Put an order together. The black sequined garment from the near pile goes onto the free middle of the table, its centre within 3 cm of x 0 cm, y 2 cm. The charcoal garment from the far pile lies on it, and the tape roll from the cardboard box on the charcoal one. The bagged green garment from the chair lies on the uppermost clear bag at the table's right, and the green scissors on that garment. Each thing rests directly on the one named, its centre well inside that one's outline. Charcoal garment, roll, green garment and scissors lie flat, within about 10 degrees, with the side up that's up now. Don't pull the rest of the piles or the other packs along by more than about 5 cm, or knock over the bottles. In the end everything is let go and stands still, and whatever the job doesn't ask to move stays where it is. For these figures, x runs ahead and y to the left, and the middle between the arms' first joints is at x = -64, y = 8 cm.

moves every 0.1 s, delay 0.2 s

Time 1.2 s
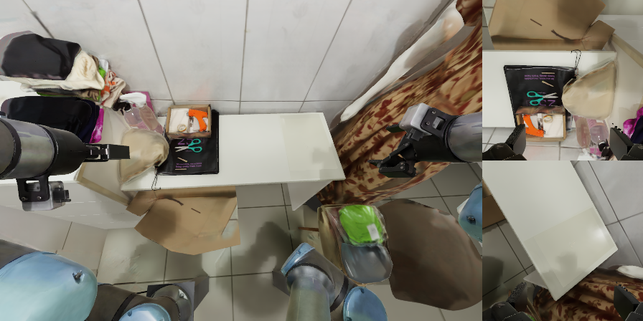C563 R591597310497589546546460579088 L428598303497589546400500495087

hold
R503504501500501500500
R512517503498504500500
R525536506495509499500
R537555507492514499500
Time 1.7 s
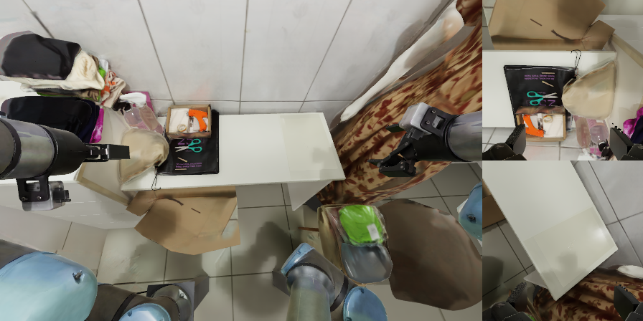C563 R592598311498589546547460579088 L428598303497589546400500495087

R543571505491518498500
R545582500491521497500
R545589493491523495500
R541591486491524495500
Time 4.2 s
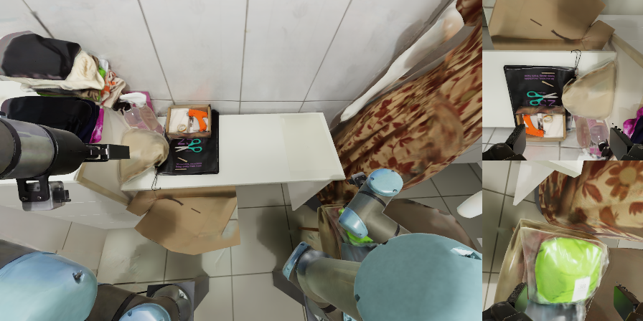C563 R635693295540592502590460519088 L428598303497589546400500495087

R516552496502512498500
R513553492502512498500
R509551489502512498500
R505548487501511498500
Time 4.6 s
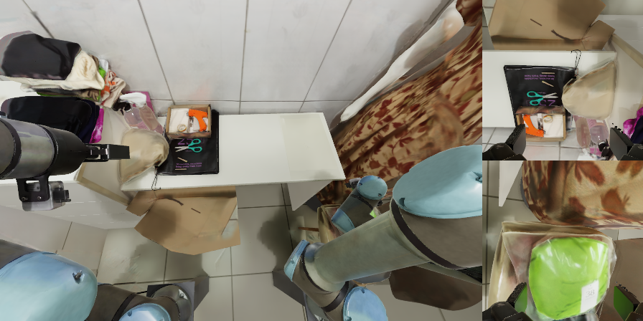C563 R640712294543590499590457504088 L428598303497589546400500495087

R502543485501510498500
R500537485501508498500
R499530486502507499500
R497521489501505499500
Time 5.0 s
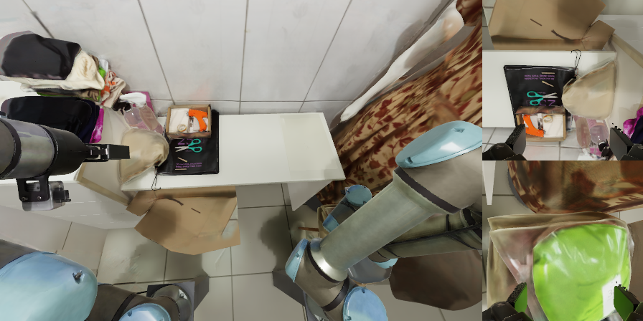C563 R641726289545589495589455494088 L428598303497589546400500495087

R498513492501504499500
R499506496
R499502499
hold
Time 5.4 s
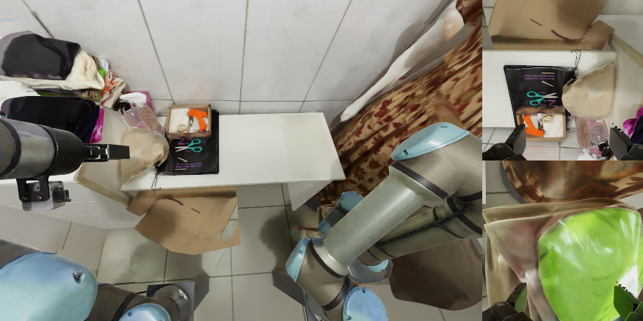C563 R641731286546589495588454488088 L428598303497589546400500495087

hold
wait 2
R501505500
R501511500500499501500
R501516500
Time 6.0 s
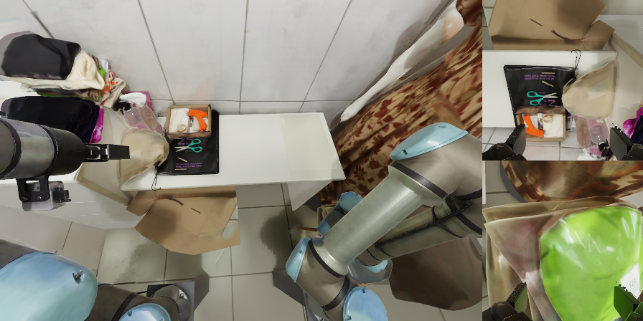C563 R641732287546589494588454488088 L428598303497589546400500495087

R500516500
R500516500
R500515500
R500515500
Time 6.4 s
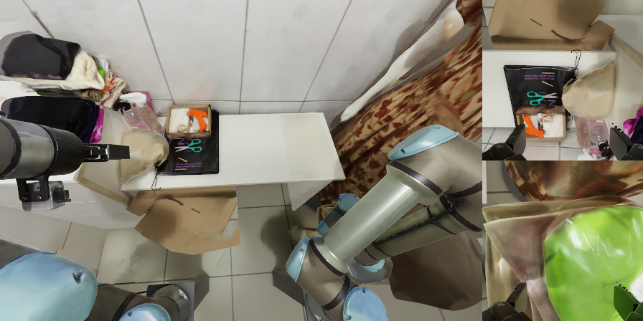C563 R641737287545589495589455489088 L428598303497589546400500495087

R500515500
R500516499
R500516499
R499511499
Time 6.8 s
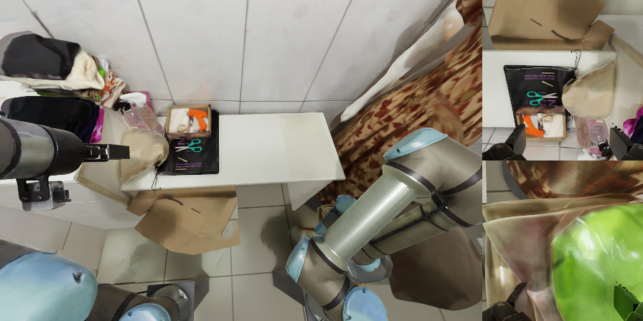C563 R641743287545589495589455489088 L428598303497589546400500495087

R499505499
R494501500498500493500
R490500500497500486500
R487501501497500481491
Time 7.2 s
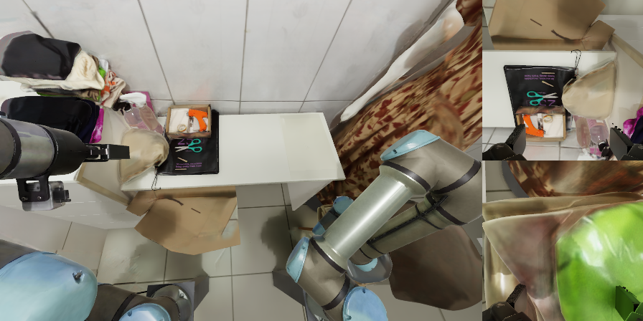C563 R640745287550587494586450489088 L428598303497589546400500495087

R488501500498500481491
R488500501498500480485
R487500500498500480492
R489499500498500480485
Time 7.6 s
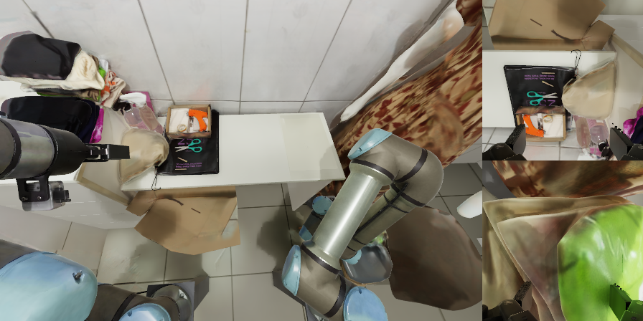C563 R637744287568573491573432491079 L428598303497589546400500495087

R490500500498500481491
R491500500497500481486
R491501500497500481494
R494497500498499486490
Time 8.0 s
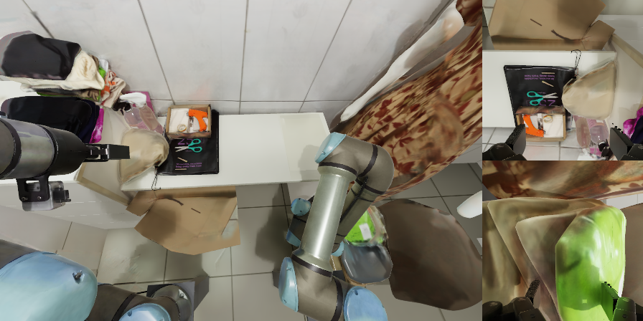C563 R633743288584553489553415493063 L428598303497589546400500495087

R497493500499499492495
R500489499499500498487
R500487499499500499492
R500490500500500500460
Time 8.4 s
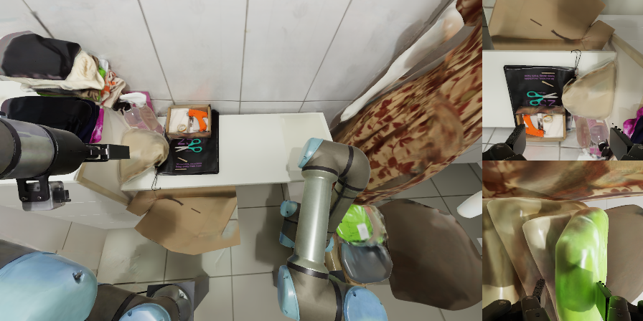C563 R632741288590541489541409495053 L428598303497589546400500495087

R500495500500500500460
R500499500500500500460
R500500500500500500466
R499494500500500500468
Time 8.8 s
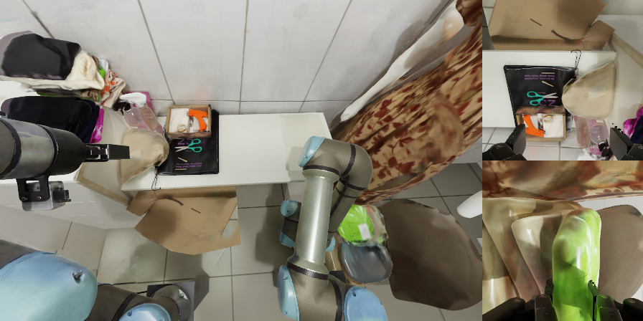C563 R632739288590541489541409495033 L428598303497589546400500495087

R498489499500500500468
R497485500500500500469
R498485500
R498485500
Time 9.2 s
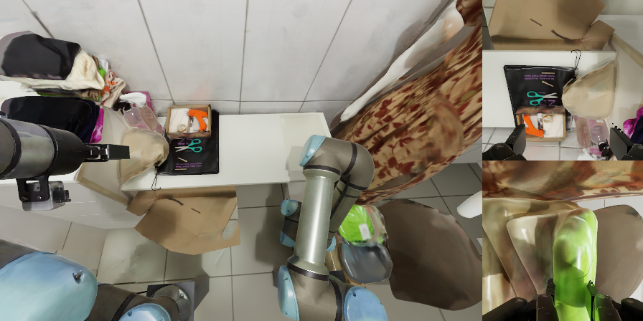C563 R631736288590541489541409495031 L428598303497589546400500495087

R498484500
R497484500
R497484500
R497485500
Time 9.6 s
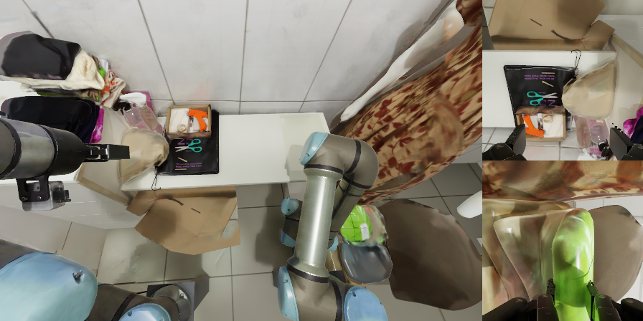C563 R630730288590542489541409495031 L428598303497589546400500495087

R498484500
R499490500
R499495500
hold
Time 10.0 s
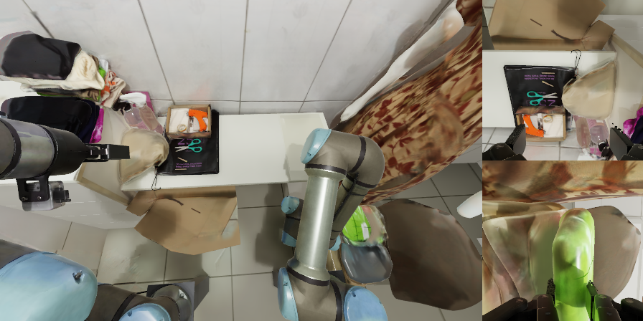C563 R630725288590541489541409495031 L428598303497589546400500495087

hold
hold
hold
hold
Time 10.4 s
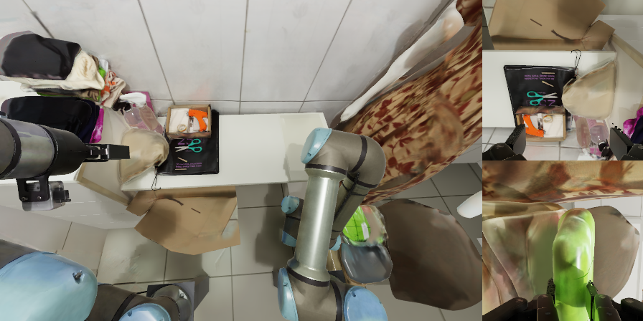C563 R629725288590541489541409495031 L428598303497589546400500495087

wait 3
R500497501
R499490505
R497480510500499500490
R494468514500498499490
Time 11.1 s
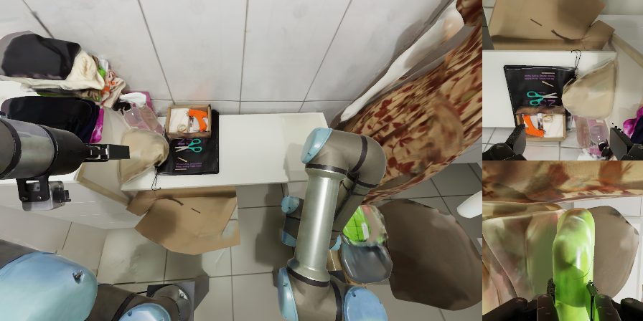C563 R629724288590541489541409495031 L428598303497589546400500495087

R492458516500497499490
R490449516500496499490
R487444513500496499490
R485440508500495498490
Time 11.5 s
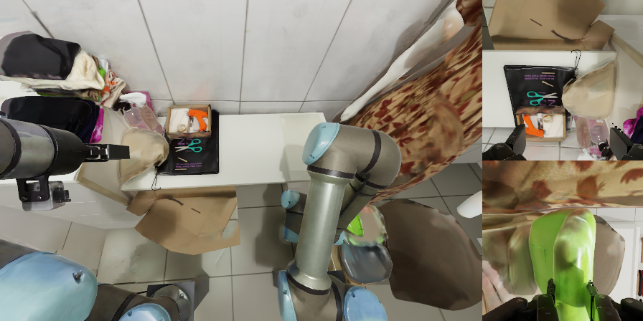C563 R626707294591540492540409497031 L428598303497589546400500495087

R483437503501495498490
R482438496500495498490
R481440490500495498490
R482445484500495498490
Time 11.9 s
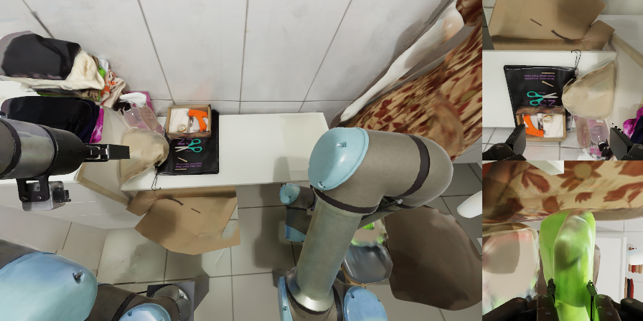C563 R620684295592538498538408500031 L428598303497589546400500495087

R484450480501495498490
R486457478501496498490
R488464477501496498490
R490471478500496499490
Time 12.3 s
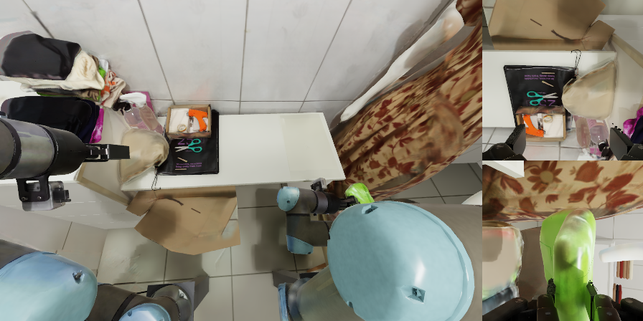C563 R614666288593536504536407502031 L428598303497589546400500495087

R492479480500497499490
R495485485
R497492490500499499490
R499497496
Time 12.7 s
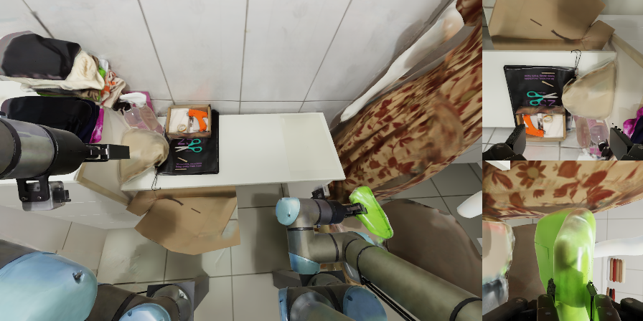C563 R611659281594535507534406503031 L428598303497589546400500495087

hold
hold
hold
hold
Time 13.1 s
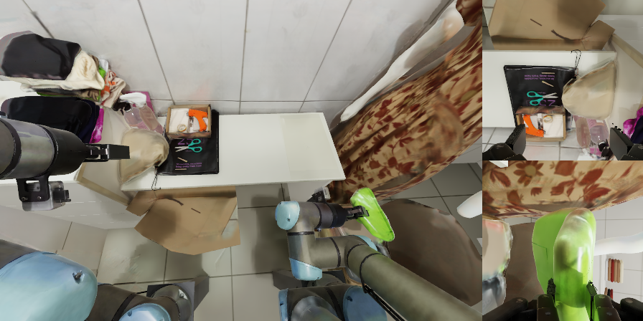C563 R611658280594534508534406503031 L428598303497589546400500495087

hold
hold
R499500504500499501490
R497501514500498503490
R493503529499495505490
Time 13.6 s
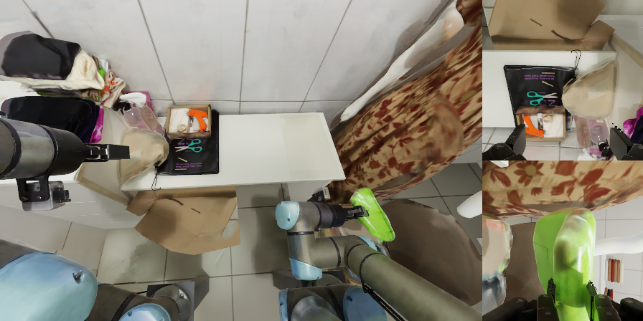C563 R611658281593535508535406503031 L428598303497589546400500495087

R489505545497492508490
R484506559496489509490
R480505571497485510490
R476504581498482510490
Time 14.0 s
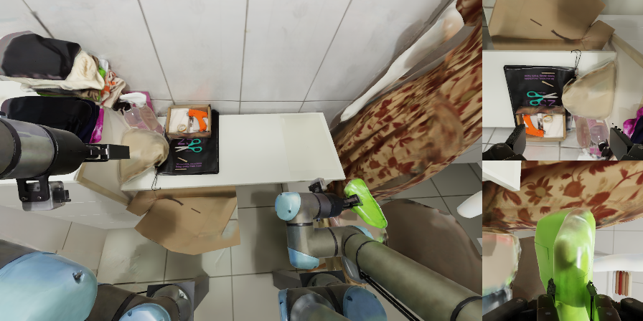C563 R607660299588544517543410510031 L428598303497589546400500495087

R473502588498478509490
R471500592499477506490
R470497592500475503490
R469495588501475501490
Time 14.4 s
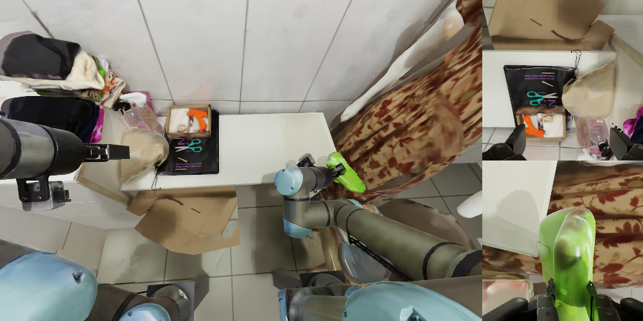C563 R597660331576553539547415524030 L428598303497589546400500495087

R470492581502475499490
R473491571503478497490
R477491557503481496490
R482492543503486496490
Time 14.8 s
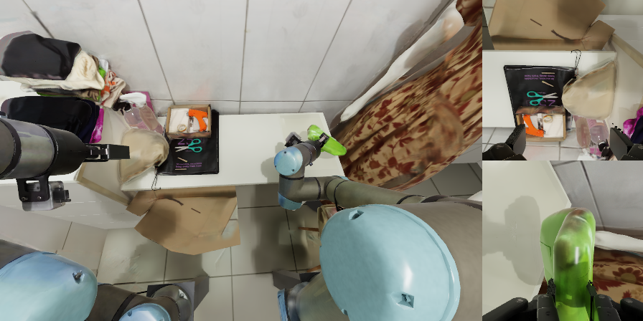C563 R588658358563551559538414534030 L428598303497589546400500495087

R488495526502491497490
R495498511501497499490
R498500502
hold
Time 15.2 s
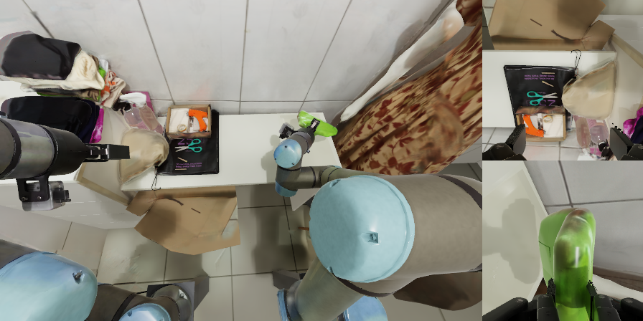C563 R583656369556547568530412536030 L428598303497589546400500495087

hold
hold
hold
hold
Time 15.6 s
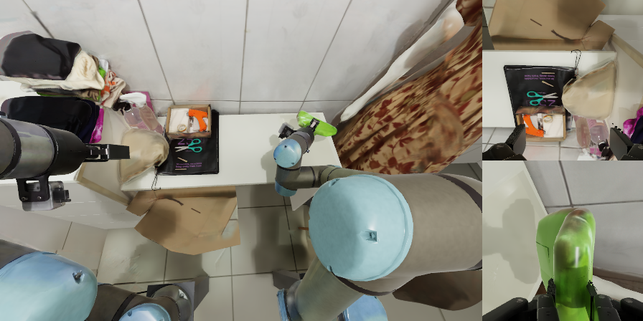C563 R583656369556547568530412536030 L428598303497589546400500495087

R504502503500493500490
R508505507500486500490
R512508508500482499490
R511509507501482500490
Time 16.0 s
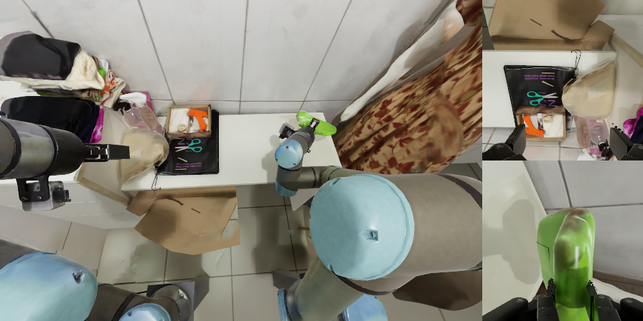C563 R584656370550547573527412538030 L428598303497589546400500495087

R510512505501483500490
R510513504501484500490
R509514501500486499490
R509515499500488499490
